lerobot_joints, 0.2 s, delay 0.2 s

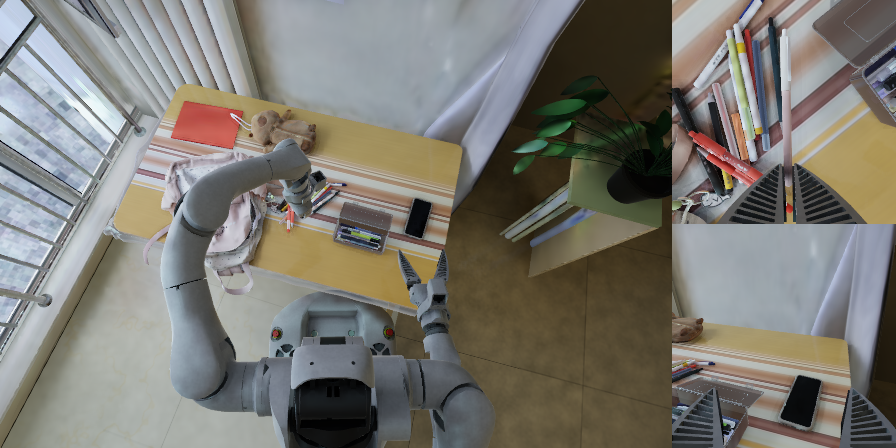R joints -128 3 9 -162 5 -16 6, 335 -265 198, 93 -1 -38, 0 -100 1, 119. L joints -55 16 128 -77 -106 62 -6, 511 103 72, 0 1 -100, -80 -59 -1, 8. Camera 52 2 1277, 33 -1 -94, -1 -100 1
{"right_j1.pos": -128.2, "right_j2.pos": 3.5, "right_j3.pos": 8.9, "right_j4.pos": -162.4, "right_j5.pos": 5.4, "right_j6.pos": -16.2, "right_j7.pos": 5.7, "right_grip.pos": 99, "left_j1.pos": -54.5, "left_j2.pos": 15.6, "left_j3.pos": 128.1, "left_j4.pos": -76.6, "left_j5.pos": -106.5, "left_j6.pos": 61.7, "left_j7.pos": -6.2, "left_grip.pos": 6}

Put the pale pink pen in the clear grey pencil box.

{"right_j1.pos": -128.2, "right_j2.pos": 3.5, "right_j3.pos": 8.9, "right_j4.pos": -162.4, "right_j5.pos": 5.4, "right_j6.pos": -16.2, "right_j7.pos": 5.7, "right_grip.pos": 99, "left_j1.pos": -56.4, "left_j2.pos": 11.2, "left_j3.pos": 129.1, "left_j4.pos": -82.4, "left_j5.pos": -90.9, "left_j6.pos": 56.3, "left_j7.pos": -19.4, "left_grip.pos": 0}
